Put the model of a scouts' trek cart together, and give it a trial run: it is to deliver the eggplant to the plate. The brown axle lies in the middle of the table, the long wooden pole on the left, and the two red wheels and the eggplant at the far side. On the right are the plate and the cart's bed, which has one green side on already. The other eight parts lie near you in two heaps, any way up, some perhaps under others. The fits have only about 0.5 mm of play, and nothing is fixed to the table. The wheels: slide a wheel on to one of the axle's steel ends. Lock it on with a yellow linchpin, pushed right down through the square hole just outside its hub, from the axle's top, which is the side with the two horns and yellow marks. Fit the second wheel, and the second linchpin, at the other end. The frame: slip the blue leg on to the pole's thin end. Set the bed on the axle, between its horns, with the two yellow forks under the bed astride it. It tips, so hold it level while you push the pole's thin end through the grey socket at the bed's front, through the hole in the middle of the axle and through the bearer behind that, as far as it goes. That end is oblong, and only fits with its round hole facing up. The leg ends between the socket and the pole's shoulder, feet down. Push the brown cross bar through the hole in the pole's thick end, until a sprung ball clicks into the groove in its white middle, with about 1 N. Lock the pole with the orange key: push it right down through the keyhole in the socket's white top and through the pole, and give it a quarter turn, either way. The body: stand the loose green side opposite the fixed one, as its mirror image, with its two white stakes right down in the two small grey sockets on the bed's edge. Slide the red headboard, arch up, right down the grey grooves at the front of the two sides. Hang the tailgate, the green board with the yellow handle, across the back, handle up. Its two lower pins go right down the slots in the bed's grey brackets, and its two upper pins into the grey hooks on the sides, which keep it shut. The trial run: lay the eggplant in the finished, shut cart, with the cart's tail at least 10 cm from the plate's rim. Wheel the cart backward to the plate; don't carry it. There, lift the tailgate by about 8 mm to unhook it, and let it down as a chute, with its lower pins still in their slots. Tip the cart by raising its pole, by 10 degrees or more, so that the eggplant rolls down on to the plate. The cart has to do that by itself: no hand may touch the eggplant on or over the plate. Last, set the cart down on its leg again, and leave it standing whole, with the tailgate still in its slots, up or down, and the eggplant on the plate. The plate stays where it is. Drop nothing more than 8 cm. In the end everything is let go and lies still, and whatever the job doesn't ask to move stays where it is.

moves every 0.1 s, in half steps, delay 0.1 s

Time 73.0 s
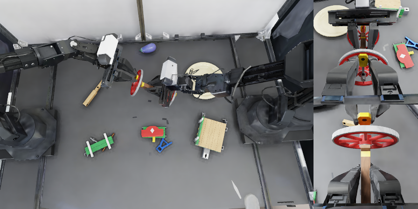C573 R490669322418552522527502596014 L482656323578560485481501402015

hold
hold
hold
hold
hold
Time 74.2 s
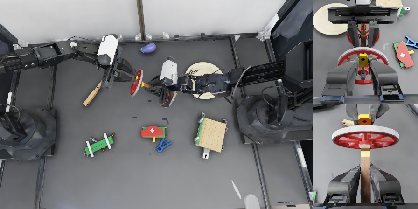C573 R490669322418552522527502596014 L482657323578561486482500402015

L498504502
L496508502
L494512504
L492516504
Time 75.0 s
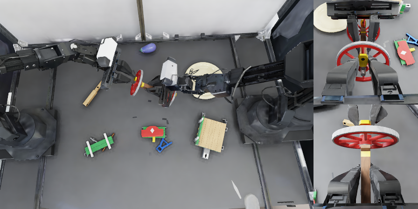C573 R490669321418552522527502596014 L481660323578561486482500402015

L494512504
L496508502
L496506502
L498504502
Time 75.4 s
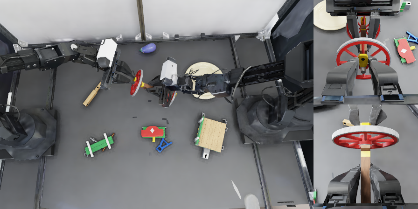C573 R490669321418552522527502596014 L480661323578561485482500402015

L498504502
L498504500
hold
L498502502
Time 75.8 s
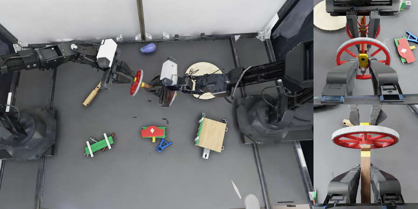C573 R490669321418552522527502596014 L480662323578561485482500402015

L498504502
L498502502
hold
L498502502
hold
L498502500500500500516
L498502500500500500516
L498502502500500500512
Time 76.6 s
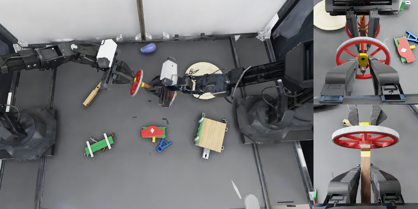C573 R490669321418552522527502596014 L480662323577562485481500402022

L502494500
L504494500
L504494502
L504494500
R500500510490506494490 L480474503
R499500518480512489490 L458456506502500498500
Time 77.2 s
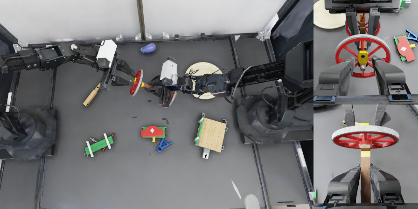C573 R490669321418553522527502596014 L479662323577562485481499402029

R497498522480514491490 L452454510
R497496524480516489490 L444474488498496510500
R501502526477520485490 L438492461491496522500
R501498520484516489490 L456498464493498518500
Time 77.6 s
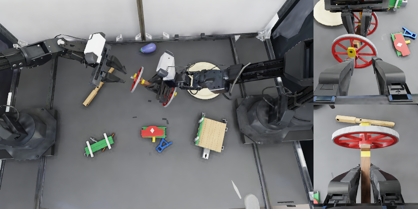C573 R490671326425562522537513592014 L471657323576564485483498402029

R503508522485518485490 L460506458493498520500
R503518522479524481490 L454514446489498528500
R505520528477530477490 L447522434487498533500
R507518532477534477490 L445526432486498535500
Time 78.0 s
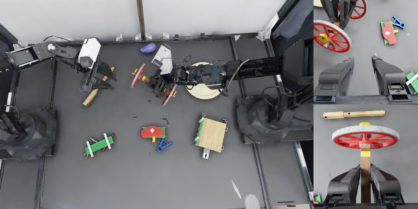C573 R491673330434572523551520584014 L463658316566573483487488402029

R505510524491520484490 L462522452491500524500
R505510522493522486490 L481510477497502512500
R503510526491528484490 L494506492
R505512530491534480490 L498502496
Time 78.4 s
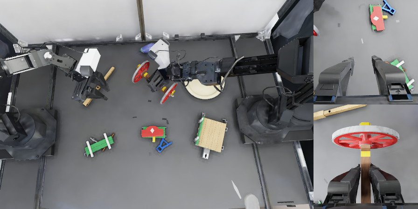C573 R492676335446580526567522571014 L457660309557580479489482402029

R505512530491536480490 L500502496
R505510528495538480490
R505510526497540482490 L500500496
R503510522501538482490
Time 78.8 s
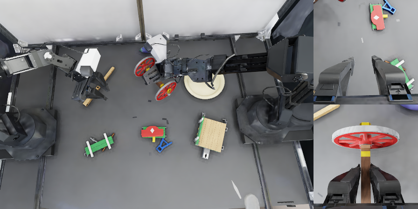C573 R495679342463587532585517550014 L457660309556580479489482402029

R501510518503538482490
R499506518507538484490
R497502520511538486490
R497500522513538489490
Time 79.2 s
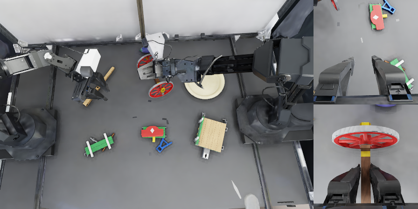C573 R496681347481590540596509525014 L457660309556580479489482402029

R497500522514538491490
R499502522516538493490
R501504520518538491490
R504508510514526493490
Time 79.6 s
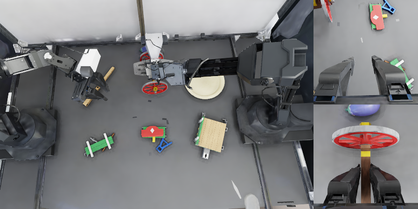C573 R498683352499587550600503497014 L457660309556580479489482402029

R504508502510512494490
R502510498506502496490
R500506496506500496490
R502510496
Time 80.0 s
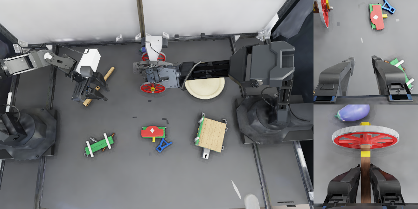C573 R499685353504585553600501490014 L457660309556580479489482402029

R504510494504500496490
R506510492
R506508492
R506504494
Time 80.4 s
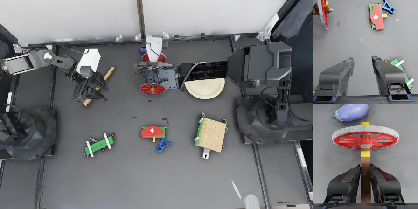C573 R499687353505584553599501489014 L457660309556580479489482402029

R502502492
R502500492
R504500494
R504500494
R502500494
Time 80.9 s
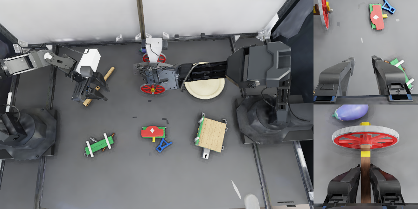C573 R499687353505584554599501490014 L457660309556580479489482402029

R502498496
hold
hold
hold
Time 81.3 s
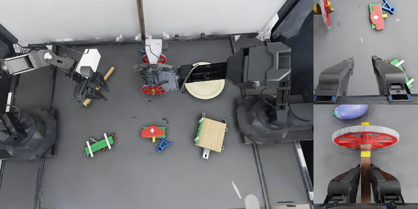C573 R499687352505584554600500490014 L457660309556580479489482402029

hold
R500504500
R500508500500502500490
R500512500
R500514500
R500512500
R500508498
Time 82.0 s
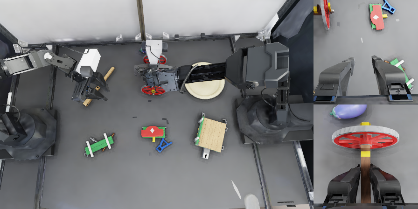C573 R500689352506584555599500489014 L457660309556580479489482402029

R498504498
R498504498
R498504498
R498504498
hold
hold
hold
R500500500
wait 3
R498500500500500500517
R498500500500500500517
R500500500500500500514
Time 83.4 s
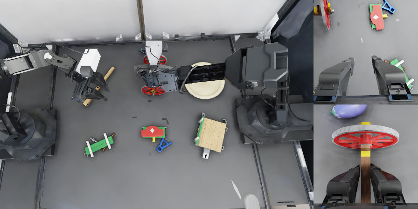C573 R500689352506584555599499490022 L457660309556580479489482402029

R498496500
R498496500
hold
R500496502
R496468494500498502500 L494506500498490496509
R491440484500496504500 L488510501496482492509
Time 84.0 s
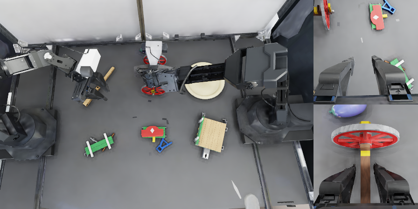C573 R500689352507584554599499490029 L457660309556580479490482402030

R489416477500496506500 L482516501494476490505
R487426481502496508500 L486512503496482492500
R497434470500484500508 L480518507496474492500
R506440458496470490508 L472526507497466488500
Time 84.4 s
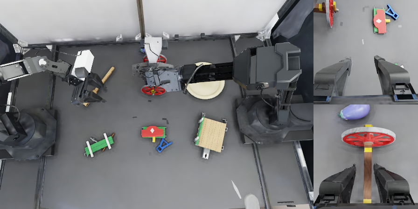C573 R498679349504584554600500493031 L455662308563576484500480402037

R510440446495460486505 L466532510499458486500
R510450444495458486500 L464534510499456488500
R508458446495458488500 L460534510498454490500
R508464448495458488500 L458538508498456492500
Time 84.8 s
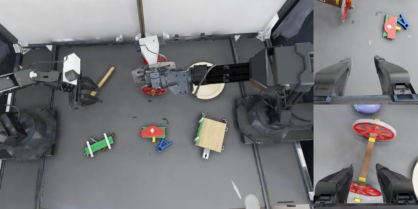C573 R498669339497585552597491521037 L449667309572570503526478406037

R508470446495458486500 L456544504500458496500
R508474448495460486500 L452546504500456498500
R508480446495460486500 L448550504500456504500
R508484446495458488500 L444554506500456508500
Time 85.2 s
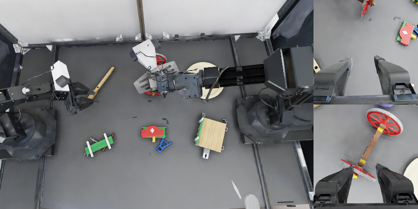C573 R497664330491588548588484546037 L441673310571567523549477416037

R508486446495458488500 L444558506499458516500
R506490446495458488500 L444558506499460522500
R506496446495458488500 L452548508499464526500
R506498446495458488500 L460540508497466530500
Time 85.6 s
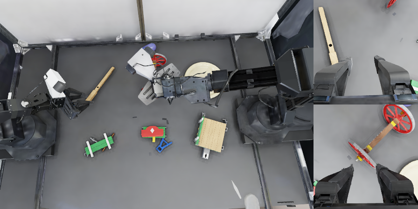C573 R497662321487589543573479565037 L434680310560571537567480429037

R506500446495458488500 L460542506497466534500
R506504446495460486500 L462540504497468534500
R504506446495458486500 L462552504499478532500
R506508444493458486500 L462564508499484528500
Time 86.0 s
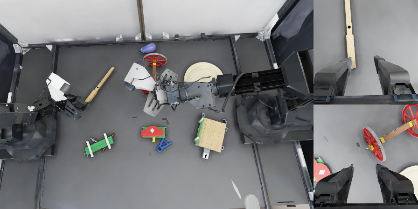C573 R497662311485592537551476582037 L427686311538581545583492444037

R504504446493460488500 L476548507499492518500
R498500446492460490500 L484528503501498512500
R500508446495460488500 L488514501502502506500
R500514444493458486500 L490510502
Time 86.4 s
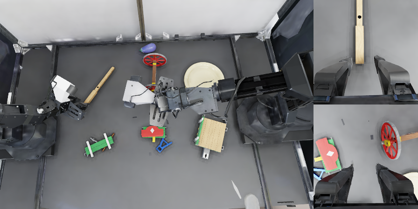C573 R497664301484594529525475594037 L425692312528584546586499450037

R499518442493458486500 L492510502502502506500
R498520444493460486500 L492508500
R498522444493460488500 L494506500
R498522446493460488500 L496504500
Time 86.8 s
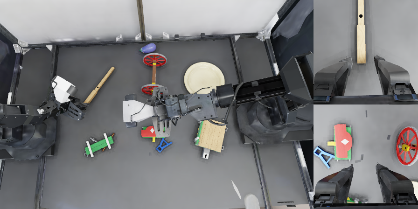C573 R497666291486597522497477597037 L424693312527584546586500449037

R498528444495458488500
R498532444495458488500
R501536442493458486500
R498538444493460486500
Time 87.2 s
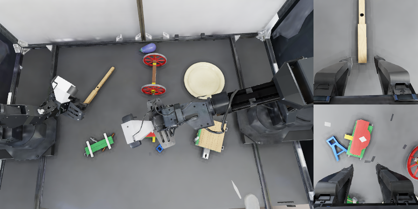C573 R498671281489598516470481593037 L424693312526585546586501449037

R498544444493460486500
R499550442493460488500
R500552446493462488500
R498550450492466490500
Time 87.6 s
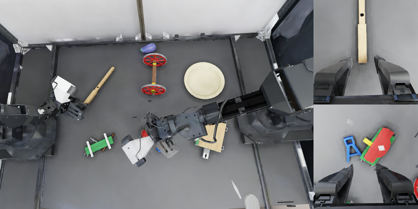C573 R499681270495599510442489581037 L424693312526585546586501449037

R498542460494474492500
R499536472496484494500
R501532484496490496500
R501528488496494498500
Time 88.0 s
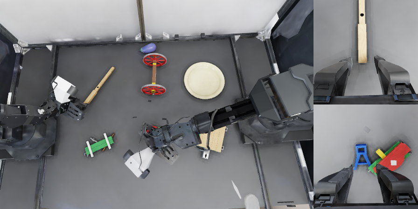C573 R499687265498600508432493573037 L424693312526585546586501449037

R502526492
R506524494498498496500
R508524494
R510526494498496494500
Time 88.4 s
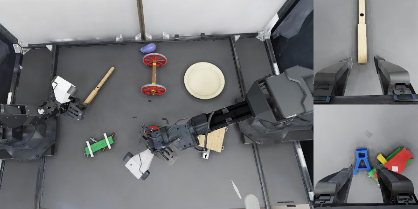C573 R499689264498600507431493572037 L424693312526585546586501449037

R510526494498496494500
R510524496
R508516496
R508512496
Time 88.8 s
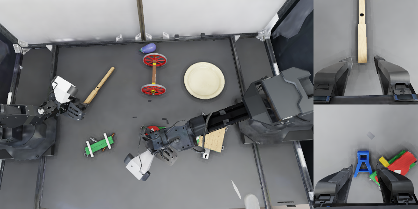C573 R499692263499600507429494570037 L424693312526585546586501449037

R508510498
R508508498
R508508496
R506508498
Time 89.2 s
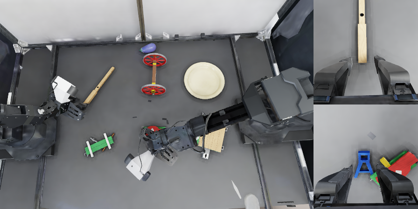C573 R500692263500600507429495570037 L424693312526585546586501449037

R504506498
R502502500
hold
hold
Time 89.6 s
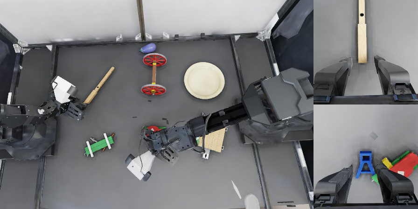C573 R500693263501600507429496570037 L424693312526585546586501449037

hold
R500512500 L502512504
R500524500 L504522508
R500526500 L502524508
R500522502 L498522510
R500520500 L498520508
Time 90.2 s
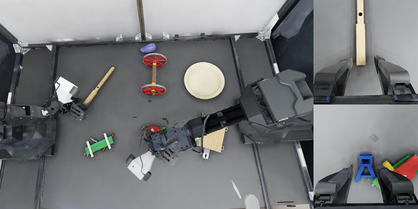C573 R500697263501600507429496570037 L425696312527585546586501449037

R500518502 L498518508
R500514500 L498514506
R500514500 L496514508
R500516502 L498514508
